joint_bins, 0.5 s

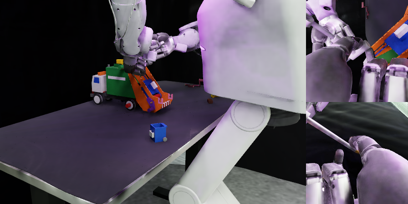R joints 76 -51 -4 109 -9 -21 5, 441 13 275, 6 99 12, -76 -3 64, 20, tips -38 -80 197, -34 -106 195, -18 -75 99, 1 -78 91, 19 -87 80. L joints 131 -35 -70 115 7 -13 17, 384 39 206, -18 -93 -33, 76 9 -65, 13, tips -40 85 193, -39 105 194, -17 75 101, 3 76 93, 21 82 84. Camera -227 922 338, 54 -80 -26, -83 -56 0

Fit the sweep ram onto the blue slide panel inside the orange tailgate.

128 132 128 127 128 125 127 62 128 128 128 128 128 128 128 128 128 128 128 128 128 128 128 128 128 128 128 128 128 128 0 128 128 128 128 128 128 128 128 128 128 128 128 128 128 128
